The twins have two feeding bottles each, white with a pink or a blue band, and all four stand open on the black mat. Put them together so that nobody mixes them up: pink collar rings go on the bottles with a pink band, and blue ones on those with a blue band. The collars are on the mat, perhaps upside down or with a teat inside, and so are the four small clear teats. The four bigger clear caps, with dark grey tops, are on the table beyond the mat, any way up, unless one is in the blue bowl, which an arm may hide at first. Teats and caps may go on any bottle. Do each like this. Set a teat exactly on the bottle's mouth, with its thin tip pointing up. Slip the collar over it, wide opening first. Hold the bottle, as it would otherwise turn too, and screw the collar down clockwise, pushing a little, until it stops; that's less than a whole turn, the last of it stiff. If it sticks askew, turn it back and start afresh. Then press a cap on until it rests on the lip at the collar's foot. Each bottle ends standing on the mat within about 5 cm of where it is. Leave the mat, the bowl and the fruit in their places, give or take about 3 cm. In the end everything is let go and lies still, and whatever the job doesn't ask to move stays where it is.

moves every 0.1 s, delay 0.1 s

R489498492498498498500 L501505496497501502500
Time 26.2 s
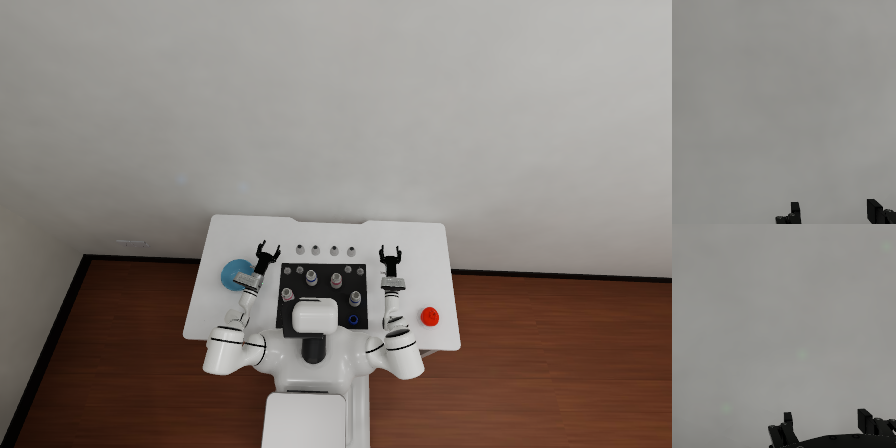C562 R570837407504498600600506496062e564789307 L440826406532493595595508469062e419789297

R478496484496496497500 L501511493493501503500
R468488475495494497500 L500520486488502505493
R462487469494492494500 L500525481484504507493
R454489464493490495500 L499528478482505509492
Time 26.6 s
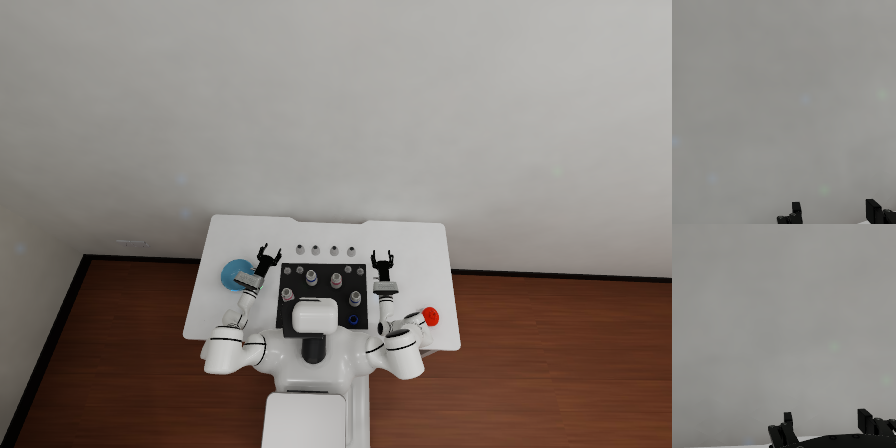C562 R557836399497505600600500503062e577783309 L441831402535506594593508465058e414788288

R455489464494490495500 L499529478482505509495
R452489464495490495500 L500529478482506509494
R451490464495489495500 L500528479483506509495
R449491463495488495500 L499528479483507509494
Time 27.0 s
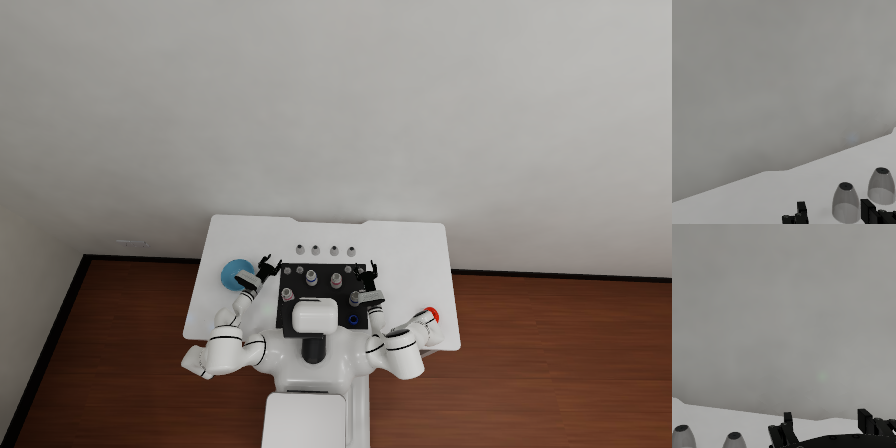C562 R537832384483515597598492519062e583780309 L442843394540534585589508455050e403782281

R450490464496488495500 L501527479483508508500
R447498465495487497500 L501525481484508508495
R444506466494486498500 L501525482484508507500
R446522472491485499500 L500521485486508506500
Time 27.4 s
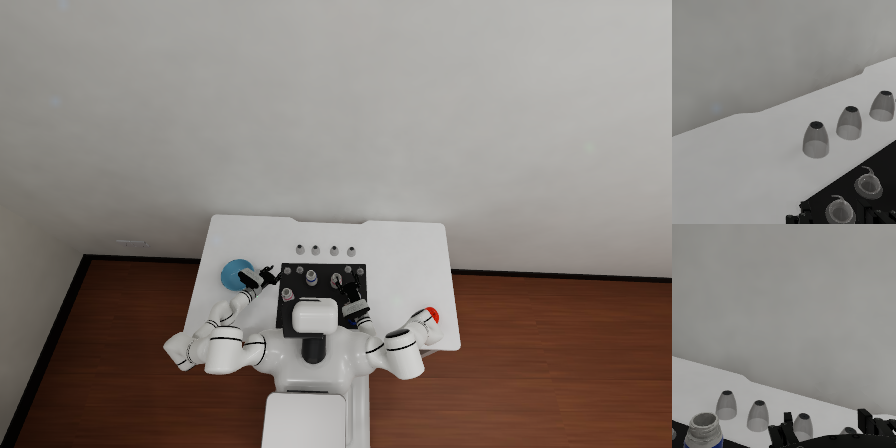C562 R516831369467524591592487537062e581780311 L443855384543558569583504445044e390773288

R449534477489485501500 L499516488489507505500
R461541487489488501500 L500511492493505503500
R470541493489490501500 L499508495495503502500
R481532498492493501500 L499504498497501501500
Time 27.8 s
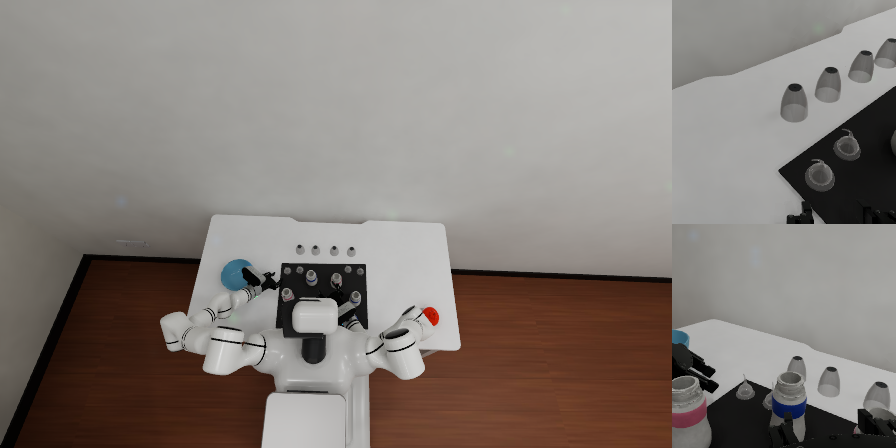C562 R497845362450536579584495555062e575782314 L443861379545569556578500438043e385765300

R487523501495495501500
R493511500498497501500
R496502499
R498500499
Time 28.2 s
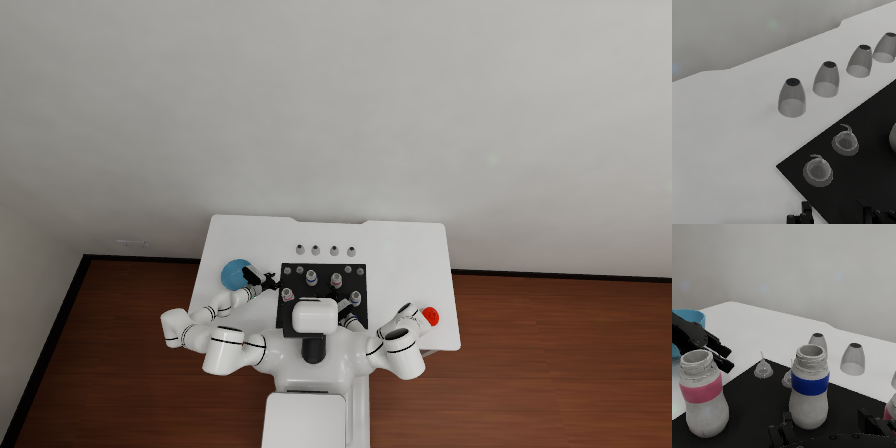C562 R493853362446540574580500559062e572782316 L443862379545570555578500437043e385764302

hold
hold
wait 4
R492505510 L506501508
R484509520 L512501516
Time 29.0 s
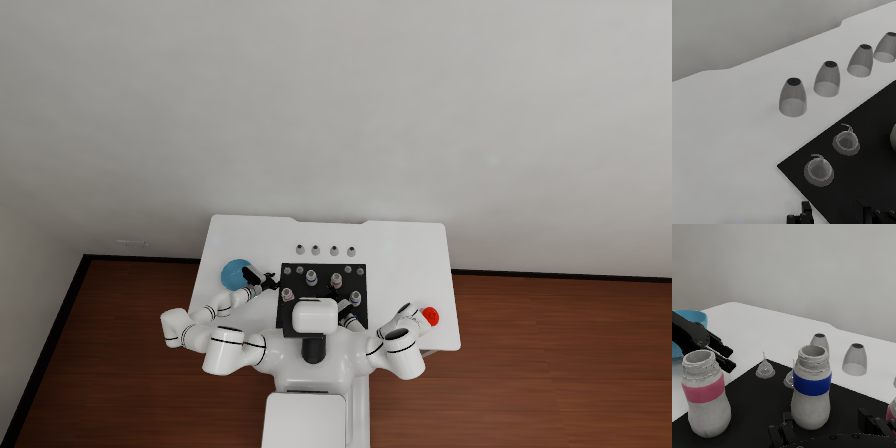C562 R493853362445540573580500560062e571782316 L443862380544571555578500438043e386764303

R479511526 L519503522
R476513526 L521506523
R478512524 L518510520
R479511521 L515513516
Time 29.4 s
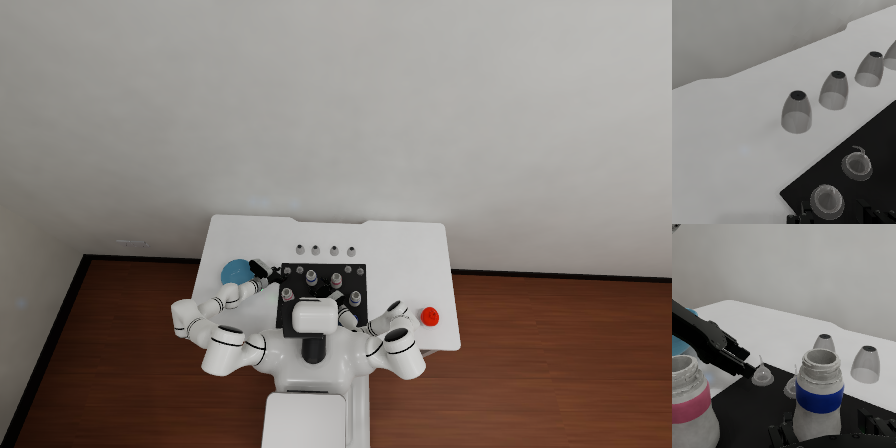C562 R485858373445540573580500560062e562783318 L449864388544571555578500438043e391767310

R485509516 L510513509
R488506512 L509509506
R493502506499500500460 L505504503500501500460
R497500502500500500460 L503501501500501500460
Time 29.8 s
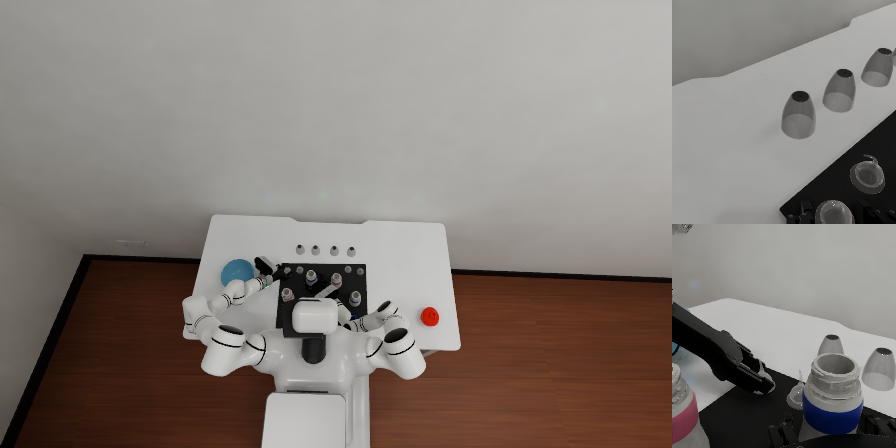C562 R480862379445540573580500560056e555784319 L452868392544571555578500437037e396770314

R499500500500500500460 L501501499500500500470
R501500500500500499460 L500501500500500500479
R500500499500500500460 L500501500500500500479
R501500501500501500460 L500501500500500500479
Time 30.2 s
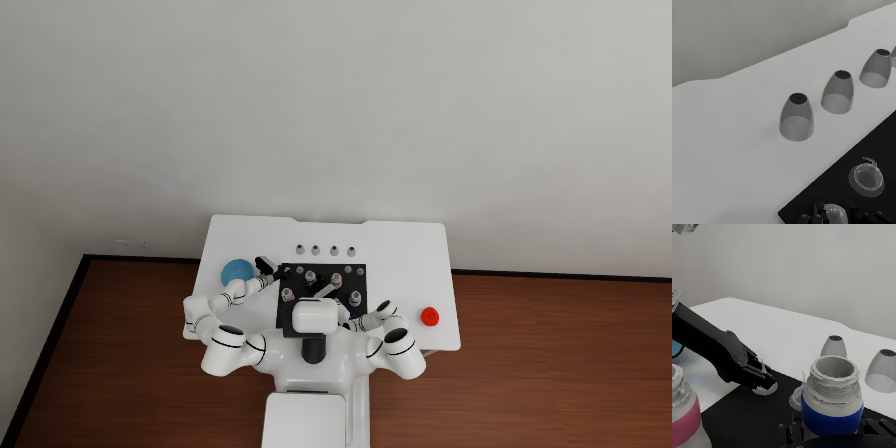C562 R479862379445541573580500560047e554784319 L453868392545571555578500437021e396770315

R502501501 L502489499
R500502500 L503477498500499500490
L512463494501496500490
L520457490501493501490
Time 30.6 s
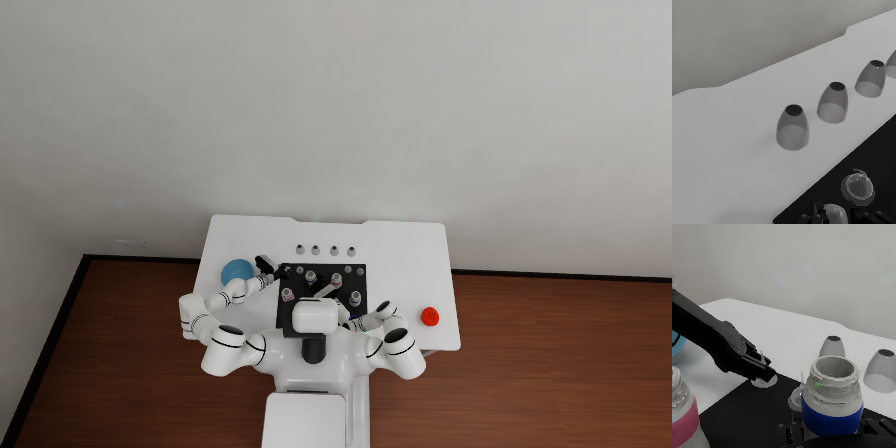C562 R480862379446540574580500560047e554784318 L454862391544571556579500438021e393767314

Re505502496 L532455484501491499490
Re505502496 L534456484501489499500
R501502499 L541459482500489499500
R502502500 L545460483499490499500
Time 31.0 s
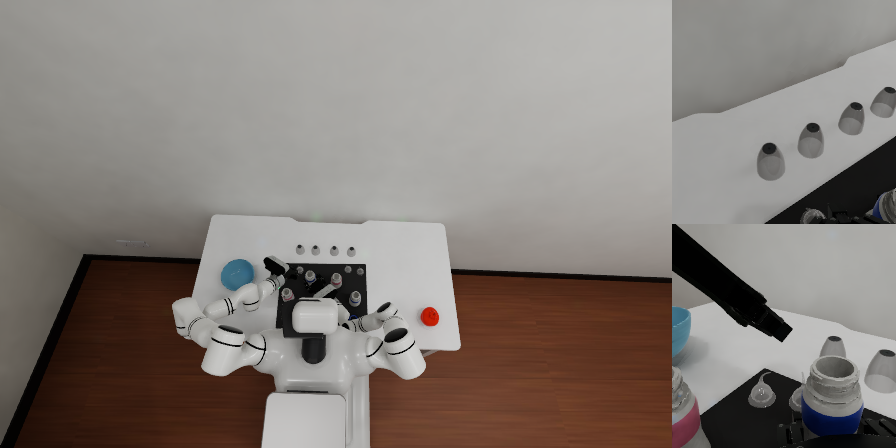C562 R479862379446540574580500560047e555785317 L466844385535570562586501450000e391767311

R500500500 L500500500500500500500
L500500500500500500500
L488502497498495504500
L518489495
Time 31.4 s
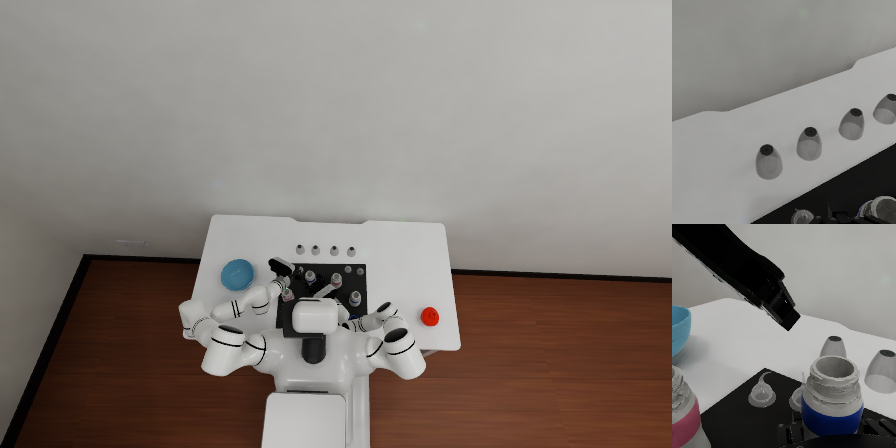C562 R479862379446540574580499560047e555785318 L470840383530571563589502455000e395771311

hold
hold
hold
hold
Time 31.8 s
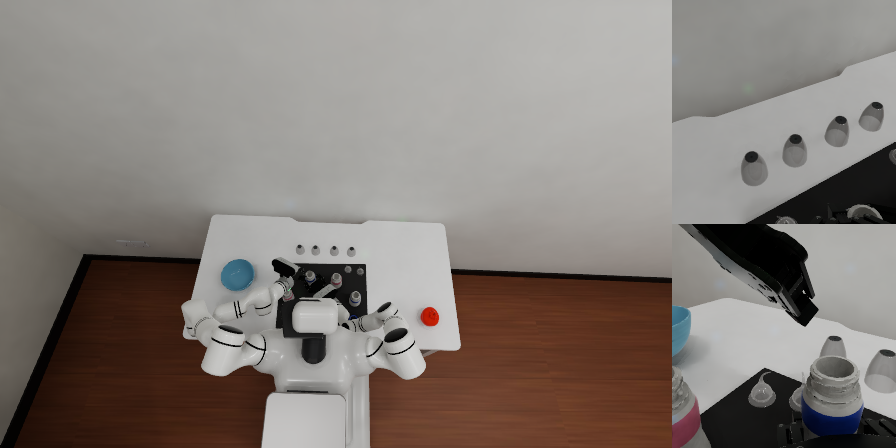C562 R479862379446541574580499560047e555785318 L473839382531571563589501455000e396771312

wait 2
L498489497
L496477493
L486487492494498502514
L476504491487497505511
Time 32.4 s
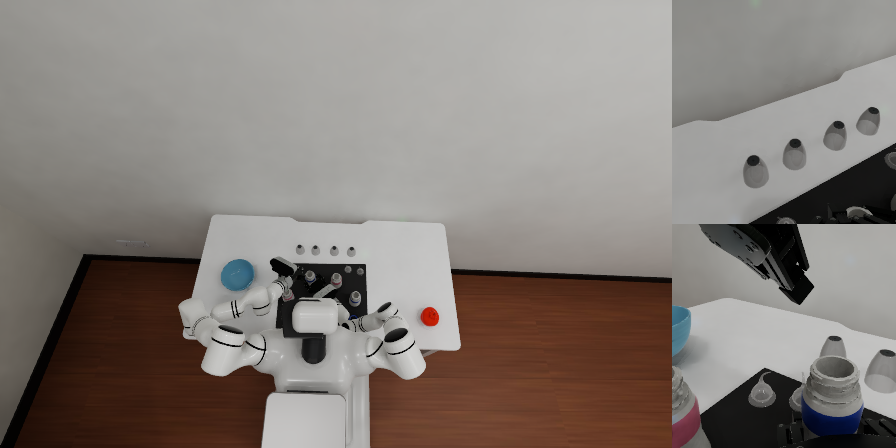C562 R479862379446541574580499560047e555785317 L471834380531572562589500455001e395769313

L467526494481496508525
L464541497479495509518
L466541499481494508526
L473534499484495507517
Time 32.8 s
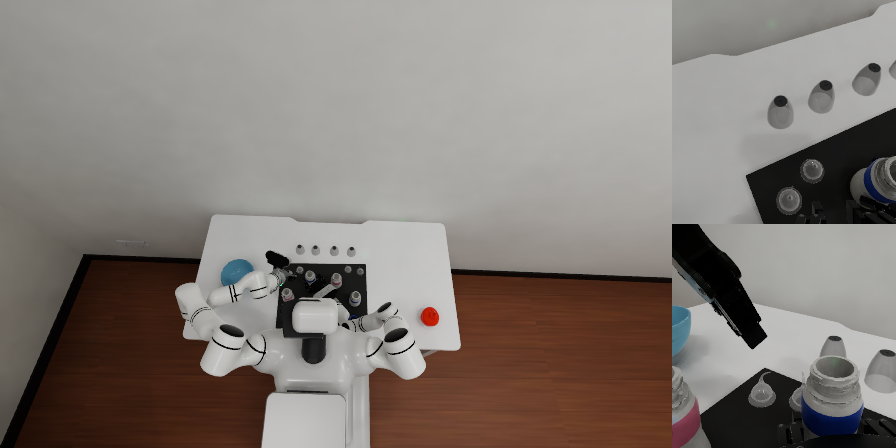C562 R479862379446541574580499560047e555785317 L458846378519589542592499461029e394761323

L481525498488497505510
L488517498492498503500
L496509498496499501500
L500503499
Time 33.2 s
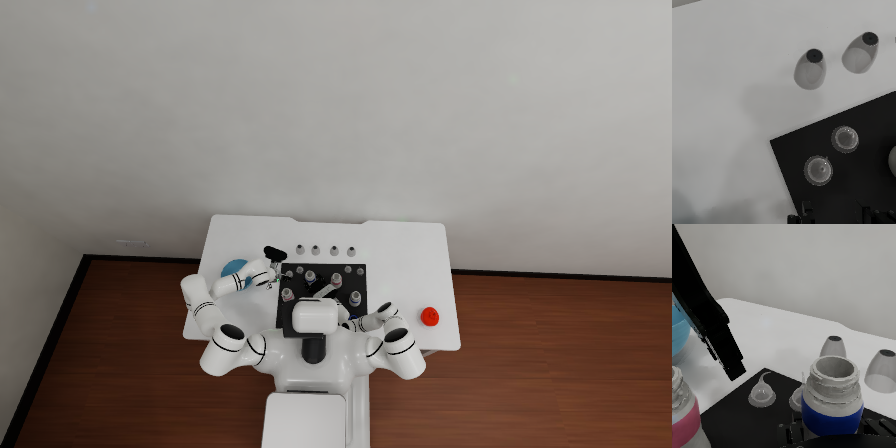C562 R479862379446541574580499560047e555785317 L450855377511595529594500465042e397758328

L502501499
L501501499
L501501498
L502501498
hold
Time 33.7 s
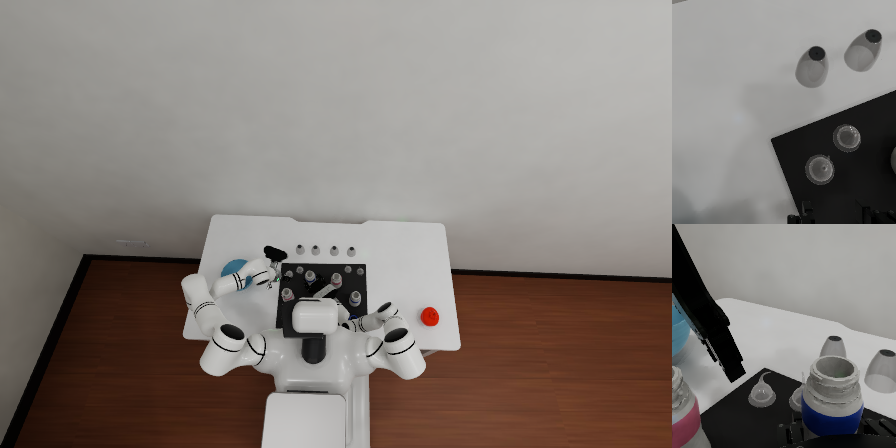C562 R479862379446541574580499560047e555785317 L450855377511595528594500465042e398758329

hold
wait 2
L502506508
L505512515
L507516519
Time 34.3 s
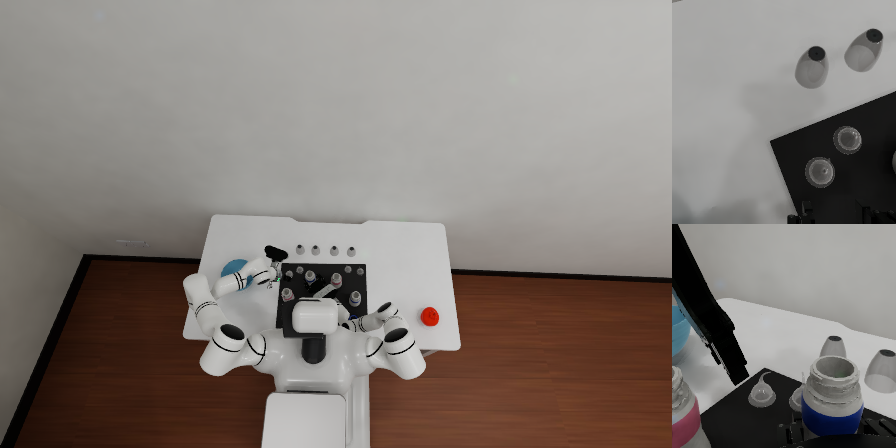C562 R479862379446541574580499560047e555785317 L451857379510595528594500465042e400759329

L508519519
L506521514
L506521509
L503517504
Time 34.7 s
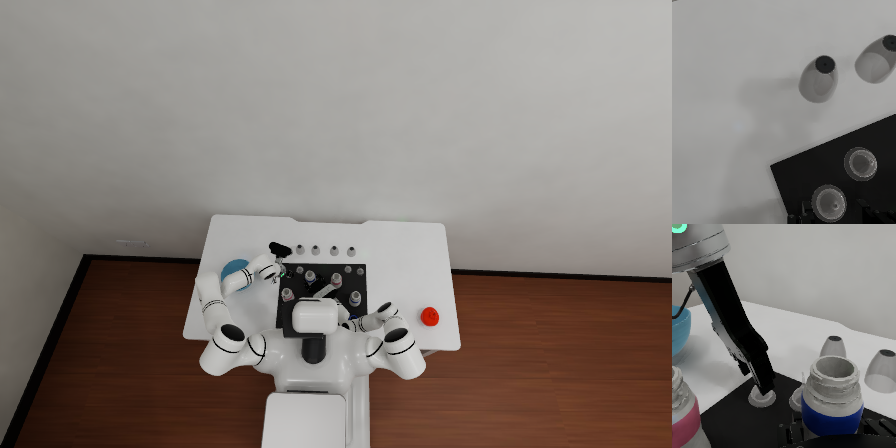C562 R479862379446541574580499560047e555785317 L453865386510595528593500464042e406763332

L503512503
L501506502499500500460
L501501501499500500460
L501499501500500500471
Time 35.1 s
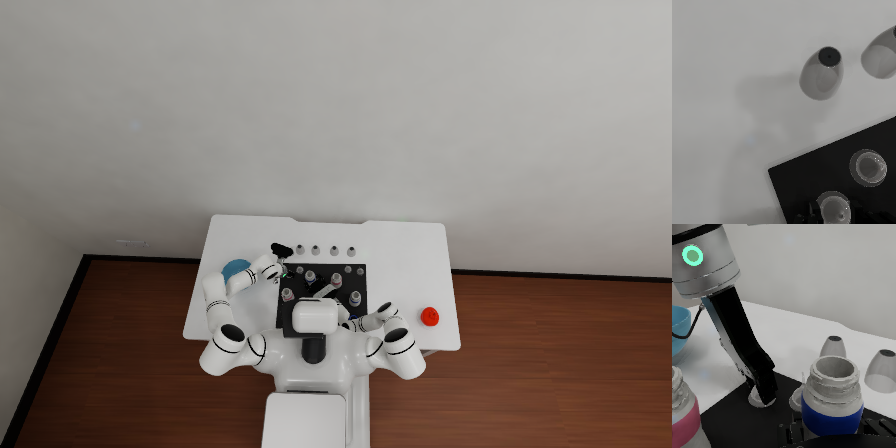C562 R479862379446541574580499560047e555785317 L454869387510596527593500464025e410765332

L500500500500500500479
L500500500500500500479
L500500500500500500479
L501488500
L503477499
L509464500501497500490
